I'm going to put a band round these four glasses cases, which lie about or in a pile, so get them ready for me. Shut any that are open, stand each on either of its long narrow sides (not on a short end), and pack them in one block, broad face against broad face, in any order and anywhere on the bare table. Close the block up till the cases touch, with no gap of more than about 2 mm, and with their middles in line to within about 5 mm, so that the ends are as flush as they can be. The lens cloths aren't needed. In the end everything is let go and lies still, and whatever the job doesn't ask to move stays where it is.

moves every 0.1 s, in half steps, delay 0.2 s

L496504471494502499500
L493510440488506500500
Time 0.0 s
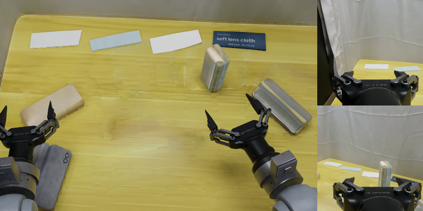C566 R540708347463526589592497539102e603686196 L425712349489529595599499511102e447702186

L489508427486506500500e446462433
L495502455492504501500e446468455
L495502455489506502500
L497508439484508499500
L491506428482508501500
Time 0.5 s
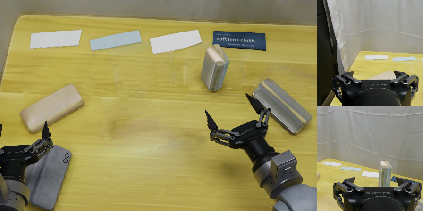C566 R540708347463526589592497539102e603686196 L424714336494538592600499507102e439696176

L495506428480510501500e441446452
L495510430475512502500e426440458
L495508453481508503500
L502510460479510503500
L504522450471512504500
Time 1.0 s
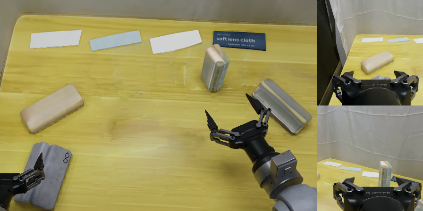C566 R540708347463526589592497539102e603686196 L423718318501556583600500499102e421680167

L504528452467516507500
L509530459467516505500e359360557
L501518478481510505500e414404545
L501520480481508505500
L506526477475508504500
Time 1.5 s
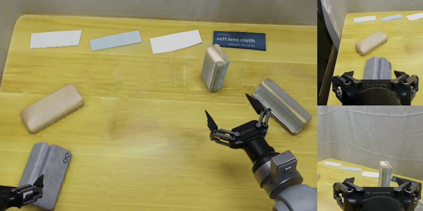C566 R540708347463526589592497539102e603686196 L424723309508573568599500489102e392654172

L500516488481508505500e445426566
L498516489483506505500e453428566
L498516489483506505500
L497512491483506503500
L497510493488504502500e480458549
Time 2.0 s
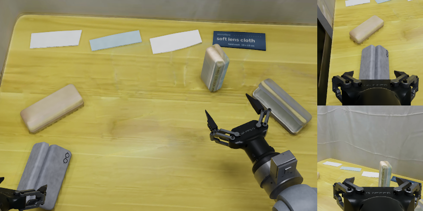C566 R540708347463526589592497539102e603686196 L426728304510585552598500482102e379637187

L492510497485504506500e482460552
L497516491485504504500
L493510495485504506500e489468547
L490510496489502506500e491468547
L490506498487502506500e490462549
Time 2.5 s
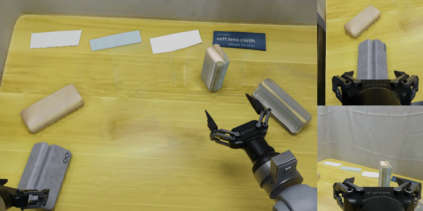C566 R540708347463526589592497539102e603686196 L427731303510590542597499478102e374628199

L488504498489502504500e492468537
L488502498491502505500e496476526
L486500498495500503500e498482514
L490500498
L496500499
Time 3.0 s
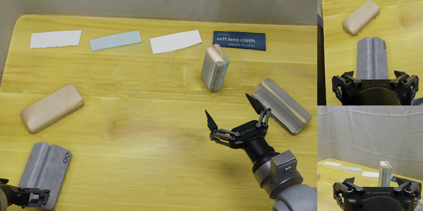C566 R540708347463526589592497539102e603686196 L427731302509592537597500476102e373625205

hold
hold
hold
hold
L503518523491500503500
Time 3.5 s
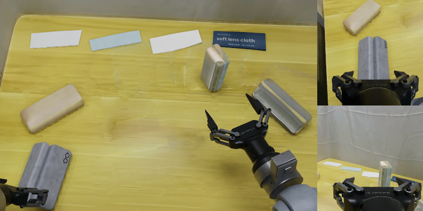C566 R540708347463526589592497539102e603686196 L426731302509592537597500477102e373623208

L509536546483500505500
L505536556483500507500
L497544542487498506500
L495550530489498504500
L496548515489498502500
L498538514491498503500e516484563
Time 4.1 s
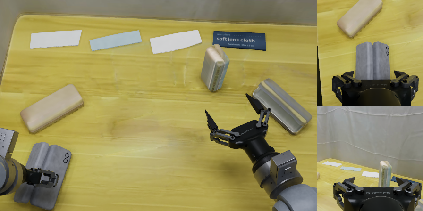C566 R540708347463526589592497539102e603686196 L429740312506597525597500477102e374621231

L499524508e516472553
L495518507
L496520499
L500520498
L502512498e510476528
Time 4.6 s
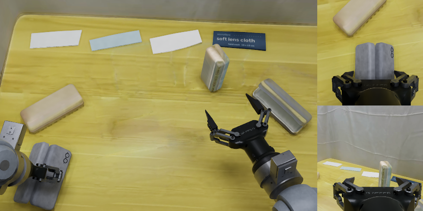C566 R540708347463526589592497539102e603686196 L428748314504598521598500478102e377619243

L500506500e510474524
L496500499
L498496498500500500488
L498490498500500500488
L498490498500500500478e505474509
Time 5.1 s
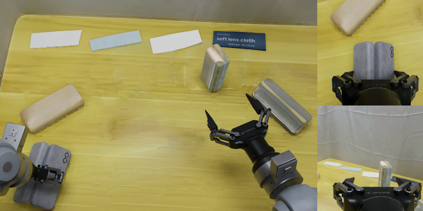C566 R540708347463526589592497539102e603686196 L429749314504598520598500478100e379616247

L501492496500500500484e510468516
L501494496500502500476
L501496494498502500483
L503498494498500500475e510476516
L503498494500500500482e513472520
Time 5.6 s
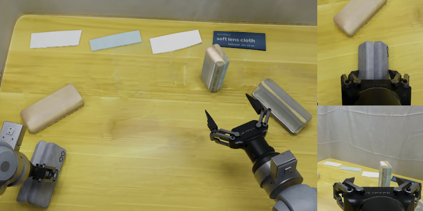C566 R540708347463526589592497539102e603686196 L428747314504598521598500478073e380612248

L503500496500502500473
L503502496500502500481
L502502498500500500460
L502500498500500500460e506488511
L502500498500500500465e506488511
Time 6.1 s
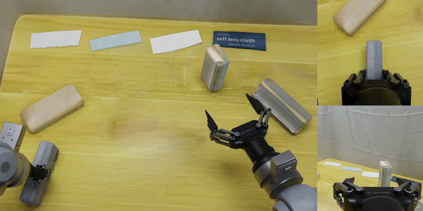C566 R540708347463526589592497539102e603686196 L428747314504598521598501478037e381608250

L502502498500502500465
L502502498500500500465
hold
hold
hold
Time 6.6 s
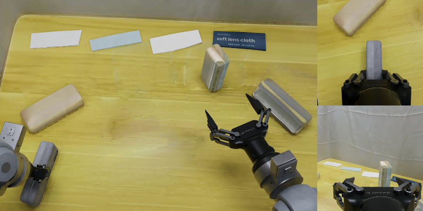C566 R540708347463526589592497539102e603686197 L428747314504598521597501478035e382607251

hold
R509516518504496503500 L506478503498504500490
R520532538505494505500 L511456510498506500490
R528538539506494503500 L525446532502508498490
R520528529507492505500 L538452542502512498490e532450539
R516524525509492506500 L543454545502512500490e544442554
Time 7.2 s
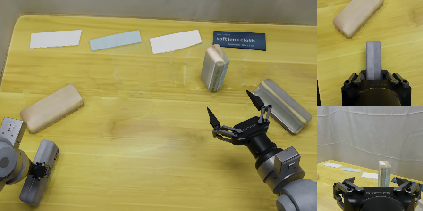C566 R542711351459522588591499542102e605687200 L430742315505598519597500475035e383604252

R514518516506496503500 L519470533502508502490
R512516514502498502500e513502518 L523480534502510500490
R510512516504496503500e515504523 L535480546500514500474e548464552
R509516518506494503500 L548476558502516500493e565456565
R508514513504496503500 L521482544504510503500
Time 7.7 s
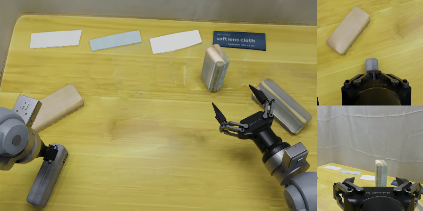C566 R545715356454515587588500547102e607689205 L440734323508598519594499465003e390596261

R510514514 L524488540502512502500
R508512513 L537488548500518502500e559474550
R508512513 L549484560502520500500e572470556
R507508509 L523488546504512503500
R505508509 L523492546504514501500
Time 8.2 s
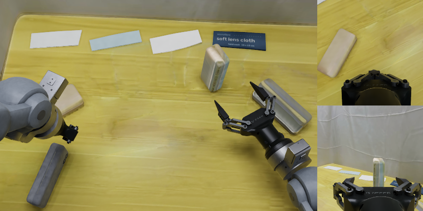C566 R547719359451513586587500549102e608691209 L451730334511598517587499451000e404589274

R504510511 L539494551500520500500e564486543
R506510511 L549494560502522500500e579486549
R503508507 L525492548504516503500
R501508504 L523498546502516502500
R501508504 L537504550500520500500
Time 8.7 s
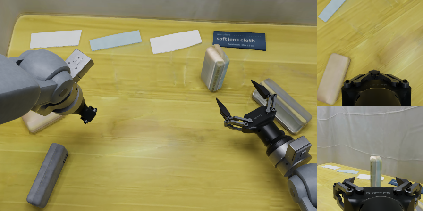C566 R548721362452513587587500549102e608692212 L462729345514598516578499437000e418586284

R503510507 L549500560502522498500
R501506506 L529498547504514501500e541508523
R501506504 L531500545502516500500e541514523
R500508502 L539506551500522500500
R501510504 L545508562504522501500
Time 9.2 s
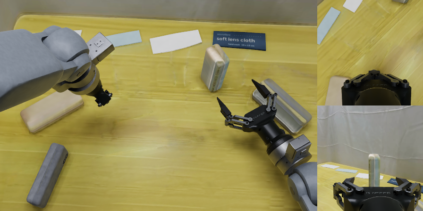C566 R549723363452513587587500549102e608692213 L471730355516598513566499425000e429590291

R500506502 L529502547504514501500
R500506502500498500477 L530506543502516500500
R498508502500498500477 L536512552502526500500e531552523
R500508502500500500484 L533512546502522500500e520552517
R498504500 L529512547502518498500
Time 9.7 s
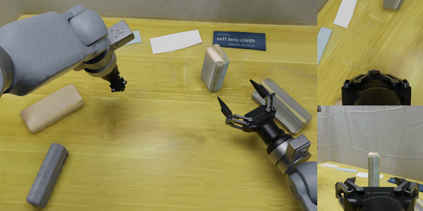C566 R549724364451513586587500549090e608693214 L481733365518598509550499413000e439597297

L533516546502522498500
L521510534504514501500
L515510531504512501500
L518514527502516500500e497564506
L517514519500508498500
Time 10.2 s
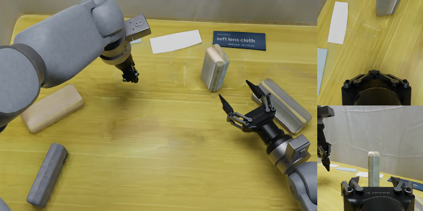C566 R549725364451513586587500549080e608693214 L489737373520598507533500406000e445611300

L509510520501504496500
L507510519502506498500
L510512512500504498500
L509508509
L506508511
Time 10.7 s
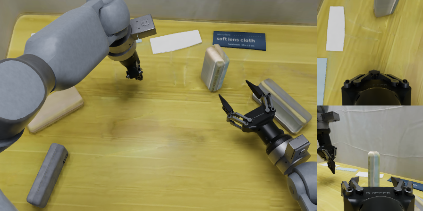C566 R549725364451513586587500549080e608693214 L492742376521598505525500403000e445623301

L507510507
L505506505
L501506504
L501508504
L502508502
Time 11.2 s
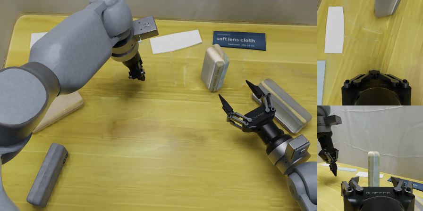C566 R549725364451513586587500549080e608693214 L493744378521598505525499403000e445629301

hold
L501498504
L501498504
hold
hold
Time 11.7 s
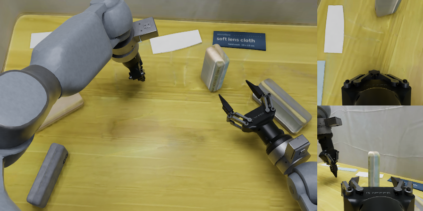C566 R549725364451513586587500549080e607693215 L493746378521598505525500403000e445631300

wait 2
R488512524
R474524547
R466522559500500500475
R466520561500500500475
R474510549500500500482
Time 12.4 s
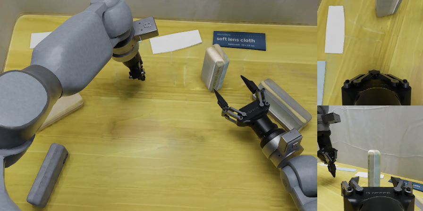C566 R546728370451513586587500549077e605696220 L493745378521598505525500403000e445631300

R483508534500500500495
R492506515500500500460
R497502504500500500460
R500500500500500500460
R500500500500500500463
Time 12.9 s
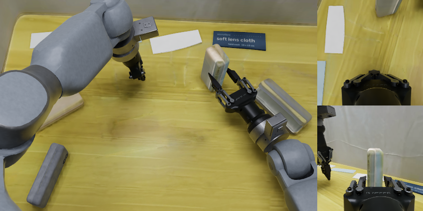C566 R541730379451512586587499549041e601700229 L493745378521598505525500403000e445631300

R500500500500500500463
R500500500500500500463
R498488502496498499490 L481488477500498500500
R495474503494496497490 L464478456500496500500
R495472503 L468476459
R491470509493490495490 L481476452500494500514e429478477
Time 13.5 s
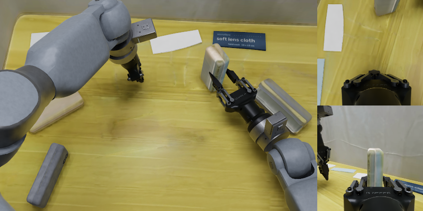C566 R540729379450516585586500550038e603700230 L488744375520598506528500404000e438629299

R484474512483482489490 L476470448500486498507e418476469
R486464514489482490490 L475472456500490498505
R480470513490482488490 L479472454500488498500
R474484510484478485490 L474470449500480498500
R478476513489482490490 L470474457500484498500e465432478
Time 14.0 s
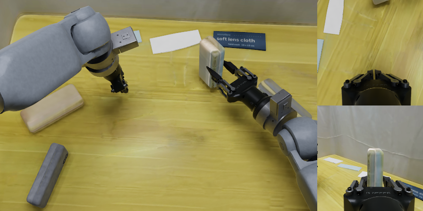C566 R538725380443528577580500560038e609697237 L482738365520598508536501407006e422621293

R478480513492482489490 L469474455502484500509
R469490505486478486490 L462474447502476500509
R478486511490482488490 L467480454500480502507e476438474
R478488511492482487490 L471480453500480500507e478444472
R471498504488478484490 L462476447502472500506
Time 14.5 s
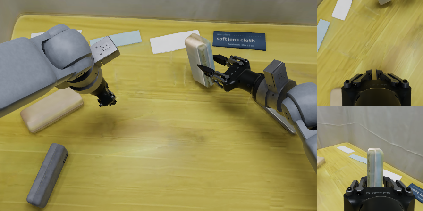C566 R531723382435544561568500573038e615693253 L473731355520597514554501416013e411608286

R477492506492482487490e522464568 L465480454500478500500
R479492507492482485490e521458572 L474482449500478498507
R474500500489476480490 L464478448502470498506e469458455
R477494504494482487490 L469484455500478500500e485454467
R479494505494482485490 L471486453500480500507
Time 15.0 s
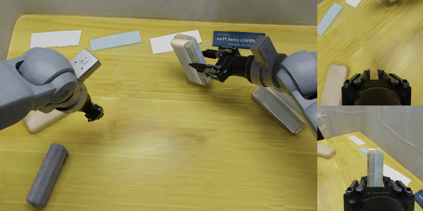C566 R524723382432559544554499584038e619685270 L465726344517597520573501431021e402599277

R474502496491476480490 L462482447502472498506
R479492505496482487490 L471488455500478498500e485464465
R481496503495484483490e495458560 L475488454500482498507e498454471
R475504494492478476490e487448573 L462484447502478500506
R478494501497482483490 L469492455500482500500
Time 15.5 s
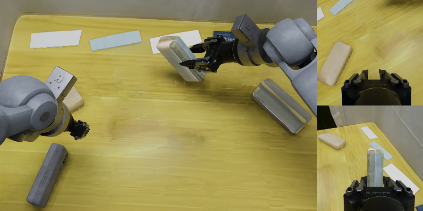C566 R518722382435570528538498592038e617677286 L456722333513596524586501449029e396590267

R480496501497484483490 L475492454498486500506e491472466
R475506492496480477490 L462488447500482500506e489466456
R476496498499484484490 L468492457500486500500
R484498499499484480490 L473496455498490498507
R477506490496478473490 L465492452500490498506e483480451
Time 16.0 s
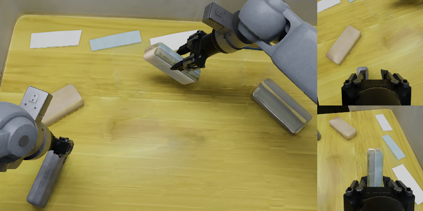C566 R511723380444582514521497598038e612663303 L447719322509596526593501463038e393583256

R471502493499476465490 L462496447500494500509e488478449
R469502491499476465490e431376580 L469498451500498500507
R480506497502476462490 L472502457500498500509
R475508492501480466490 L476502460500500500507
R475508492502482464490 L479502464498500500509e502480474
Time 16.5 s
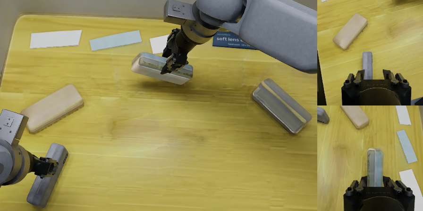C566 R504725377466594503501497600038e600638320 L438718311508596527595501469049e389580245

R479510495504482462490 L481504467498500498507e508474485
R480512497504484460490 L480504475500500500509
R479516493502486460490e349436505 L484506473500498500507
R482520497505488466490 L489506478500500500509
R484522499504492474490 L489506480500500500507e503490492
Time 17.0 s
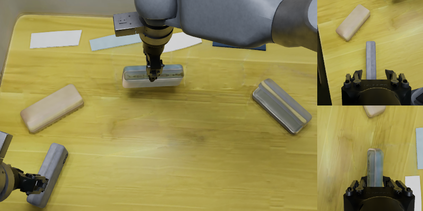C566 R497729372501600500483500598038e568616329 L432720303508596527595501469063e388577238

R494514499502498486490 L494502489e508486499
R492514501 L494502489
R497518504 L494502489
R494518497 L496502489
R497518495 L497502491
